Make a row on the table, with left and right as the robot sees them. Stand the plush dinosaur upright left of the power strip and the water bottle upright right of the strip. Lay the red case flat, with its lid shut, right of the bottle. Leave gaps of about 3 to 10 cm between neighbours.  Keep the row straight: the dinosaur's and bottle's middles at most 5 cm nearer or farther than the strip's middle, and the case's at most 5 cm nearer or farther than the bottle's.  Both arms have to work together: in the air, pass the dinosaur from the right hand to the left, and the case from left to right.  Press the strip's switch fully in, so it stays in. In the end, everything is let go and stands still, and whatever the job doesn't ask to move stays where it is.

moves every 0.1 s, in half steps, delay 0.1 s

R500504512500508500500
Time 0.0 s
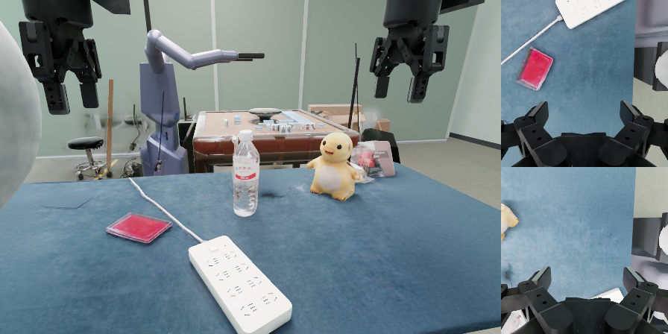C519 R560512366499600500512500401085e576428249 L435514347498600495511495401085e452427233

R502506525500516500500
R502514555500532500500
R501518575500546500500
R499524595500556500500
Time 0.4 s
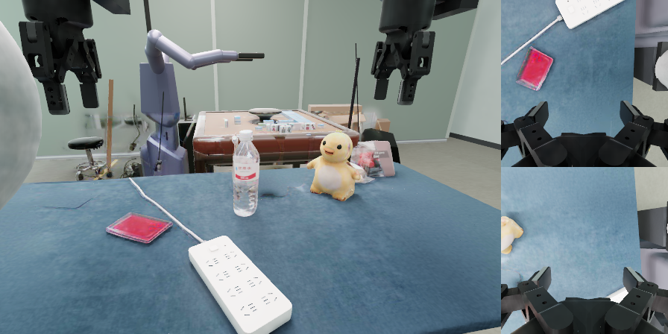C519 R560514373499600501494501400085e574425256 L435514347498600495511495401085e452427233

R500526602498562500500
R502524606498564500500
R501524608500564500500
R502524606500564500500
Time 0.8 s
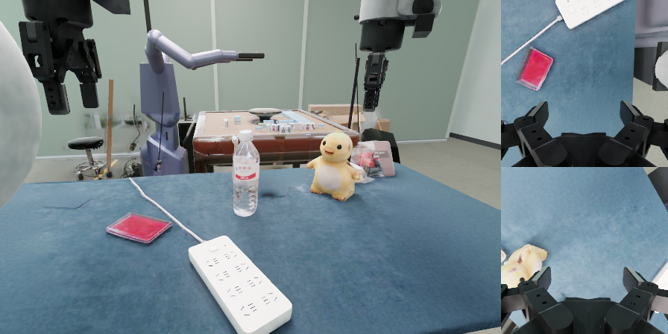C519 R561519394499600501449500414085e569420279 L435514347498600495511495401085e452427233

R502526604500566500500
R503526606500566498500
R503524606500564498500
R502524606498564498500
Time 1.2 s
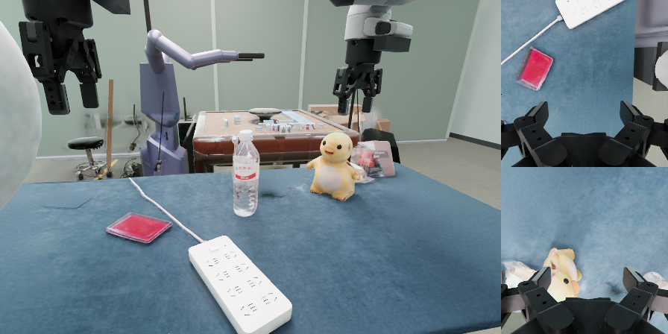C519 R562525415499600502413500450085e569422302 L435514347498600495511495401085e452427233

R503524606498564500500
R504524594498556498500
R504520582498550498500
R500510555498536498500
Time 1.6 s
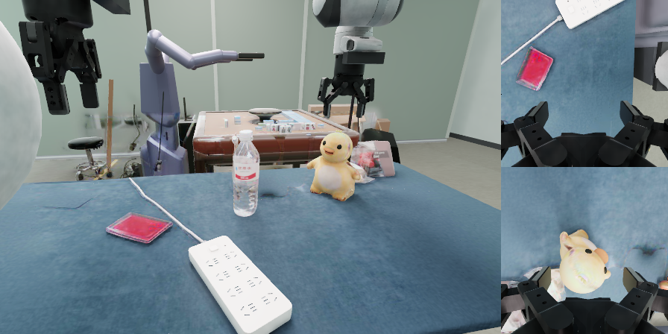C519 R562530435500600501400500494085e570428321 L435514347498600495511495401085e452427233

R501506539500522500500
R503502517500510500500
R501502504
hold
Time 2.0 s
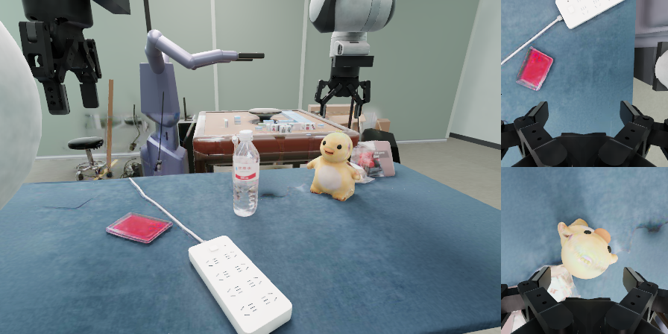C519 R563531442500600501400500508085e570432328 L435514347498600495511495401085e452427233

hold
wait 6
R500510500
R502520500
R502542502
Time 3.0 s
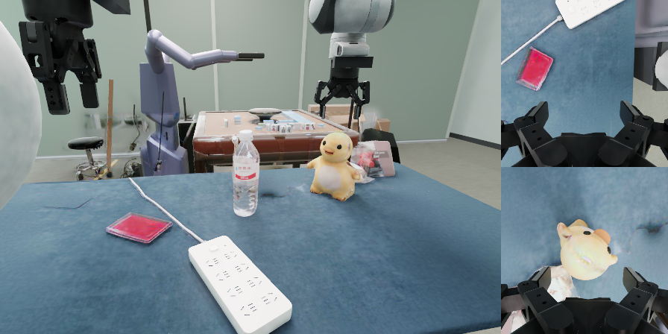C519 R562533442500600500400500508085e570432329 L435514347498600495511495401085e452427233

R504556503502498500500
R502566502
R502564500
R502554500
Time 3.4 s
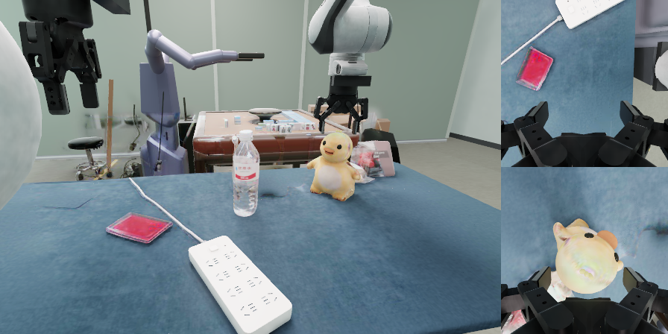C519 R563544442500600501400500507085e570435332 L435514347498600495511495401085e452427233

R502546500
R502532502
R500530500
R500524498500498498460
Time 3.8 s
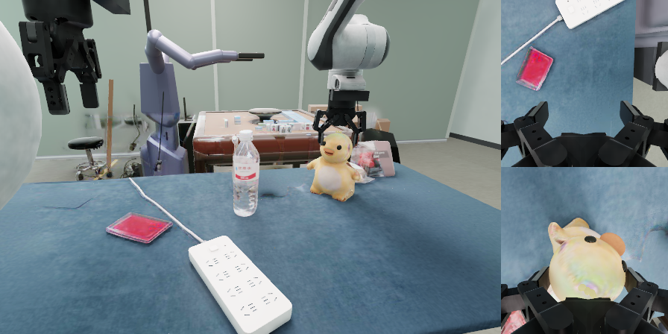C519 R563552443500600501400500507085e570437335 L435514347498600495511495401085e452427233

R500520498500498498460
R501516496500500498460
R501518496498500500461
R501518496498500500461
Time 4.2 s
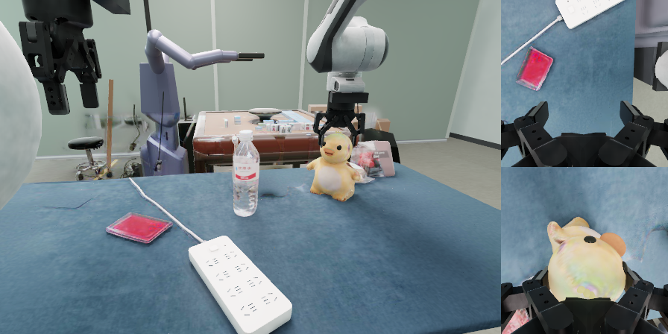C519 R563553443500600501400500507079e570438336 L435514347498600495511495401085e452427233

R501518496498500500461
R501518496
R501518496
R501518496
R501518496
R501506496
R501492494
R490466478500494500490
